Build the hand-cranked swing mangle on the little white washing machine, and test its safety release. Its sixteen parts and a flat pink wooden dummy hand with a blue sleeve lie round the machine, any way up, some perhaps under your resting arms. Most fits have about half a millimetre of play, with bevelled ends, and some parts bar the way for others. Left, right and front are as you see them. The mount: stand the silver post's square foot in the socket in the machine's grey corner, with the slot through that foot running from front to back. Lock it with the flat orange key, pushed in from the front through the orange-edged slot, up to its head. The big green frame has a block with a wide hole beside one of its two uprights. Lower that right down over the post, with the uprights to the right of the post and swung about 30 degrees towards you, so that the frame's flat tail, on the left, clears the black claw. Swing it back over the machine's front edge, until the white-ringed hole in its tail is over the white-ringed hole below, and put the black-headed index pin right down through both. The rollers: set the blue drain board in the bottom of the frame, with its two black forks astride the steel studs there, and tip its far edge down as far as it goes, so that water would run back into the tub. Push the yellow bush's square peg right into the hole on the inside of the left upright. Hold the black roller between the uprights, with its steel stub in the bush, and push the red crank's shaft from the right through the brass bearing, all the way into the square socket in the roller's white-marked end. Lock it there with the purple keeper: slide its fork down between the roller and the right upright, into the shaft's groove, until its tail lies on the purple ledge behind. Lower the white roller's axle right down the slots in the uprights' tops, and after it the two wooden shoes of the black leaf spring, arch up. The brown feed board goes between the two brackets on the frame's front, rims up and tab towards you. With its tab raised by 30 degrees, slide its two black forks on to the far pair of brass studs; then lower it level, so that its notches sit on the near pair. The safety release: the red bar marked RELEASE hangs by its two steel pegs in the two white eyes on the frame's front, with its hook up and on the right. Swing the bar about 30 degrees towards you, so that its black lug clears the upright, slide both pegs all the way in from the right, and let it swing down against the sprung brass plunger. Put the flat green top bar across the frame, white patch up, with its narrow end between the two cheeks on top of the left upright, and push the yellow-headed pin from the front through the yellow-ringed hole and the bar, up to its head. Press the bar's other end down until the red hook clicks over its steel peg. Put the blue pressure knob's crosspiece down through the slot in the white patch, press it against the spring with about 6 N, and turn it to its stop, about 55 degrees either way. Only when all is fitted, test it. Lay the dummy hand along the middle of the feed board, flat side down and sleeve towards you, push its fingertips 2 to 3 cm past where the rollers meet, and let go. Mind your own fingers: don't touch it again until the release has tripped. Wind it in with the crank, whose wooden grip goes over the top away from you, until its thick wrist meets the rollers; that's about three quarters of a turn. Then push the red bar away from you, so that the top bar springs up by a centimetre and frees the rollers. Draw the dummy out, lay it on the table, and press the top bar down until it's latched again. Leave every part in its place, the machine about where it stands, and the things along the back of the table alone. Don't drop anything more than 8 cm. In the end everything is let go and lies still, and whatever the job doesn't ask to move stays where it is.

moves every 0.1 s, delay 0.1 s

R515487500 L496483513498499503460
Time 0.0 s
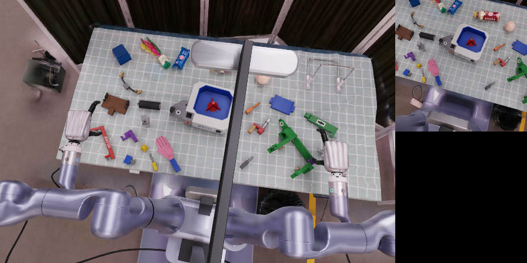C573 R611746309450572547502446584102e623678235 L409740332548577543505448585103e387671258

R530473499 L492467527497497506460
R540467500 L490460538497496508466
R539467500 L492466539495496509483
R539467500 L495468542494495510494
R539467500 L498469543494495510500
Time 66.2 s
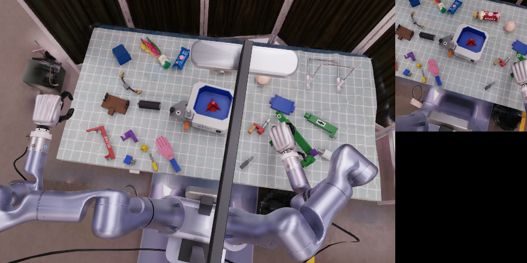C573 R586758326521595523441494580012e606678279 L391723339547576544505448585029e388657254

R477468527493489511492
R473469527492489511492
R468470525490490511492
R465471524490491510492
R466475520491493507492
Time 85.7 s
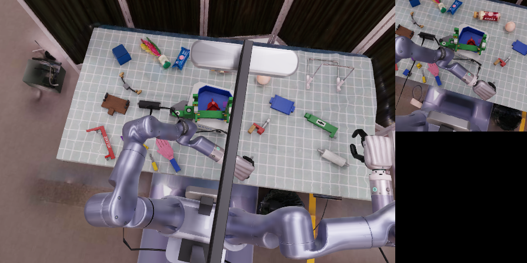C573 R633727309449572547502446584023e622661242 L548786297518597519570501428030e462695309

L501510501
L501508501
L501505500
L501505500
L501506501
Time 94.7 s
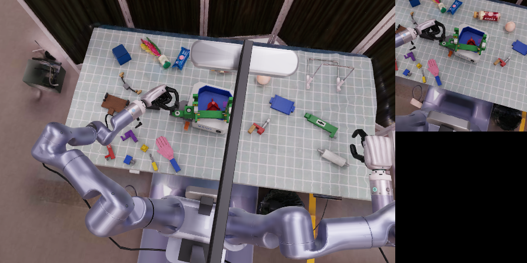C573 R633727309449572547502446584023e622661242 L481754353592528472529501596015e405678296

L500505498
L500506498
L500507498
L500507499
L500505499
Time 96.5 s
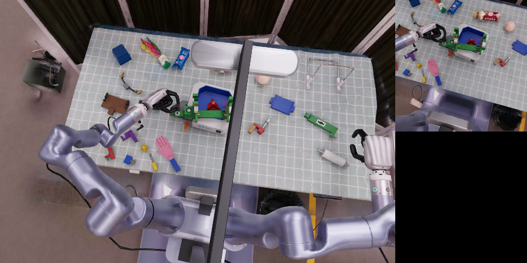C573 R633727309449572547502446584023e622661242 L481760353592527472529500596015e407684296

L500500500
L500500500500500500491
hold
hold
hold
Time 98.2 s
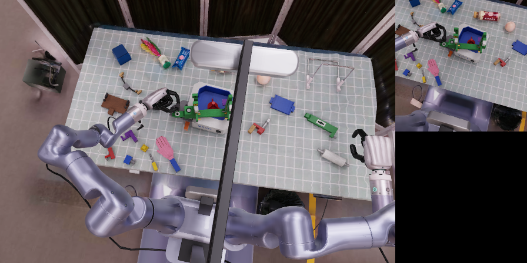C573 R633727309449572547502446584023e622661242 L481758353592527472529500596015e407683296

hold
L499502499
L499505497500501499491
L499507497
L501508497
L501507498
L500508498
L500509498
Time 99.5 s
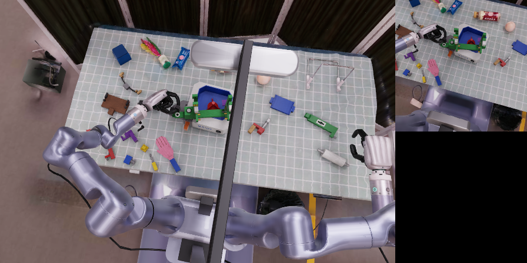C573 R633727309449572547502446584023e622661242 L481762353592526471530498595015e408688296

hold
hold
L500503499
L499506499
L499505499
L500504499
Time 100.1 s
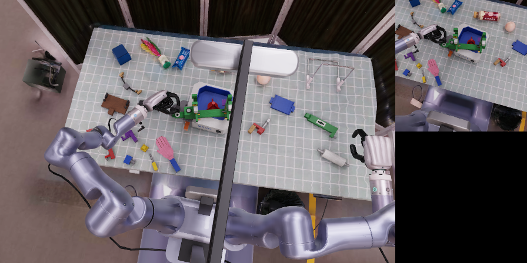C573 R633727309449572547502446584023e622661242 L481763353592525471530498595015e408689296

L500503499
L500503499
L500503499
L500503499
L500503499
L500503499
L500503499499499501517
L500503499499500501517
L499503499499500500512
L499502499
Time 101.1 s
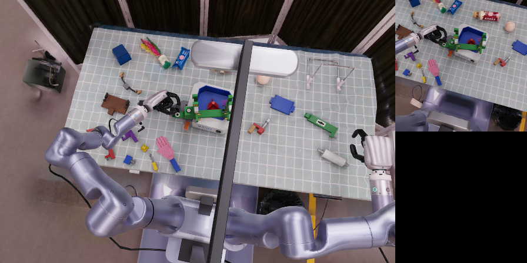C573 R633727309449572547502446584023e622661242 L481764353592525472530498595019e408689296

L501502498
L501501498
L500501498
L500501498
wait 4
L500501499500500501477
L500501499500500501477
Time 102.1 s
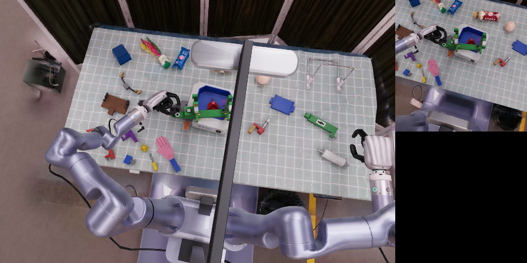C573 R633727309449572547502446584023e622661242 L481764352592525471530498595018e408689296

L499500501500500500490
L499500501500500500490
L500500501500500500490
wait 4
L499494500
L499489500
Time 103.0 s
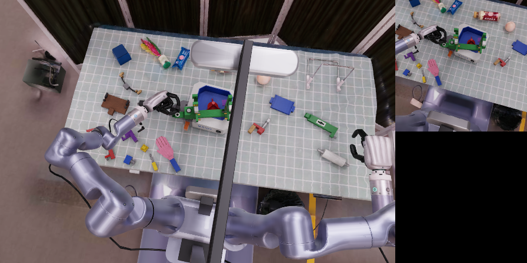C573 R633727309449572547502446584023e622661242 L481763352592525471530499595015e408688296

L500485501
L500485501
L500484501
L500485500
L500488497500500501490
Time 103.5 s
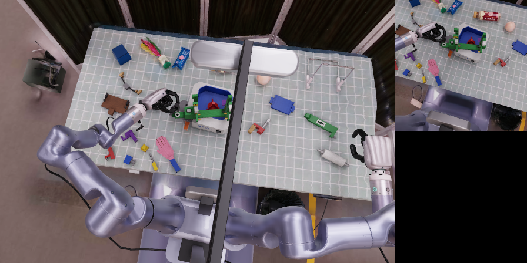C573 R633727309449572547502446584023e622661242 L481757352592525471530499595015e406683296

L499490494500499502490
L499493494499498502490
L498495495499498502490
L499496495
L499496496499499501490
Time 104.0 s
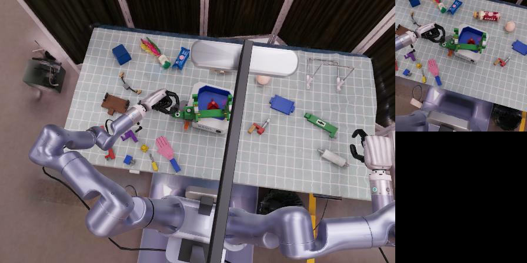C573 R633727309449572547502446584023e622661242 L481753349592528472529500596015e404677294

L499498498
hold
hold
hold
L500502500501499499490
L500505499
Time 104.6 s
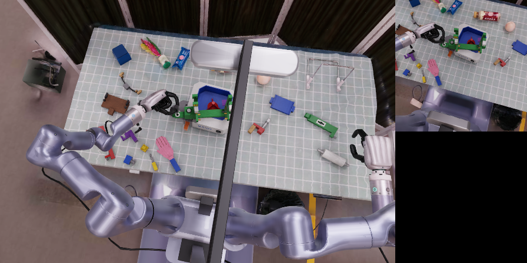C573 R633727309449572547502446584023e622661242 L481753348592529473528501596015e403676294

L501507498
L501506498501499499490
L501507498
L501507499
L501506500
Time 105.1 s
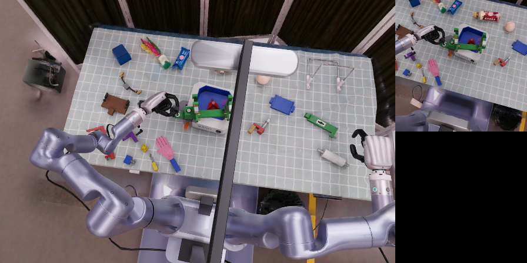C573 R633727309449572547502446584023e622661242 L480756348593528475526499597015e403681293

L501507498
L500507498
L500505499
L500503499
L500502499
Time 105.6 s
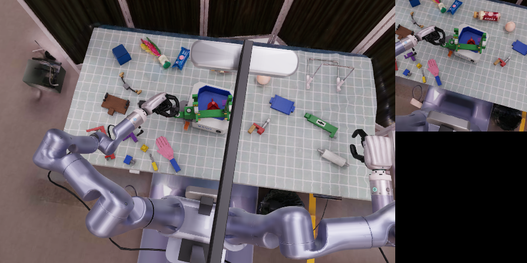C573 R633727309449572547502446584023e622661242 L481758348593528475526499597015e404683293

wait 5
L500501501
L500500503
L500500505
L500500506
L501500506
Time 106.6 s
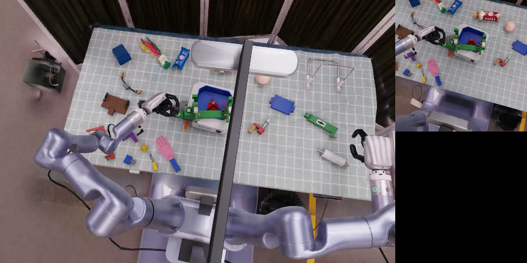C573 R633727309449572547502446584023e622661242 L481759349593527475526500597015e404683293

L501499506
L501499506
L501499506
L501499504
L501499502
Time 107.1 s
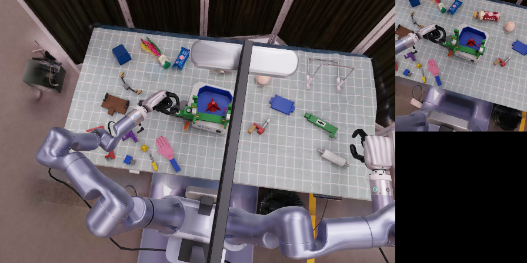C573 R633727309449572547502446584023e622661242 L481759351593528475526500596015e405683295

L501499502
L501499502
L501498502
L501498502
L501498502
L501498502
L501498502
L501498502
L500498501
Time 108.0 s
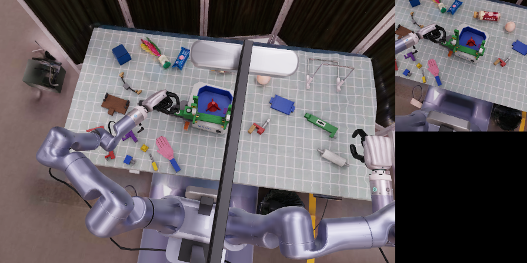C573 R633727309449572547502446584023e622661242 L481759351593528475526500596015e405683295

hold
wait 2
L500501502
L500502502
L500505502
L500507500
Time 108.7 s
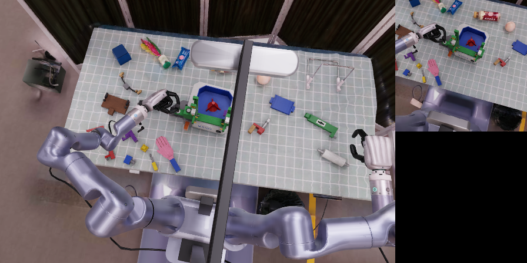C573 R633727309449572547502446584024e622661242 L481759352593528475526499596015e406684295

L500509499
L499509499
L499507498
L499507498
L499509499
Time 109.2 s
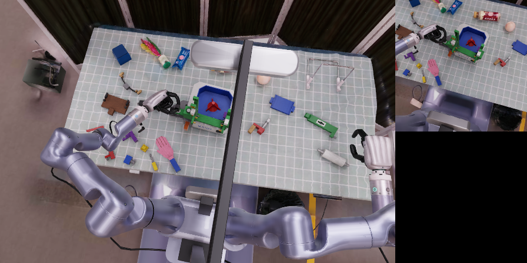C573 R633727309449572547502446584024e622661242 L481762353593527475526499596015e406686295

L499508499
L500500500500500500490
hold
hold
hold
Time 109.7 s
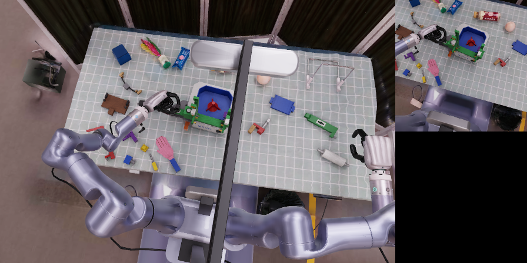C573 R633727309449572547502446584024e622661242 L481762353593527475526499596015e407688295

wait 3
L500503500
L500505500500501500490
L500506500500502500490
L500506499
L500503500
L500502500
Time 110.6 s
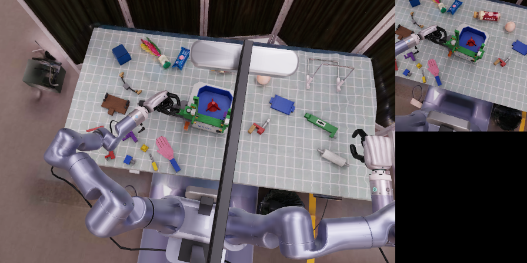C573 R633727309449572547502446584024e622661242 L481764353593527473528498596015e408689295

hold
L500502500
L500502500
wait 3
L500502500500501500516
L500502500500501500516
L501502500500500501512
L501502498
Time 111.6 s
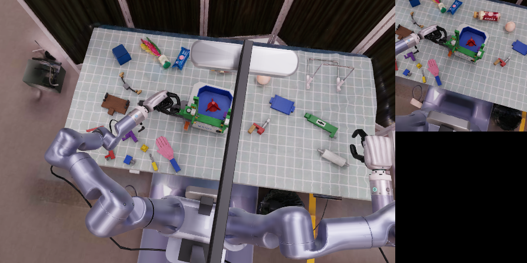C573 R633727309449572547502446584024e622661242 L481764353592527473529498596019e408689296

hold
hold
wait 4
L490497503
L480495506
L470496501503501503514
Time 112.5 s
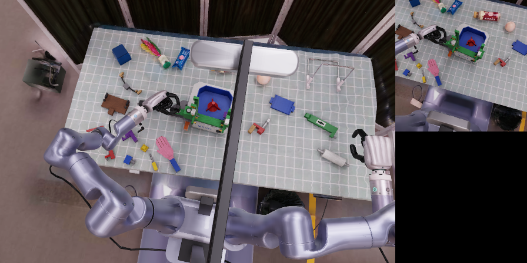C573 R633727309449572547502446584024e622661242 L479764353593526473528499596019e407688295

L467497494506503506514
L470503484509504510508
L474508477512504512500
L480510473511504512500
L481510476511503512500
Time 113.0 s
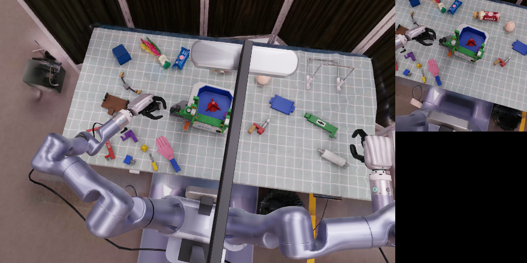C573 R633727309449572547502446584024e622661242 L464765347585545474534489593030e402685290

L484509478512502512500
L484509479512502513500
L486507482511501512500
L488506484511500512500
L490506484511500513500
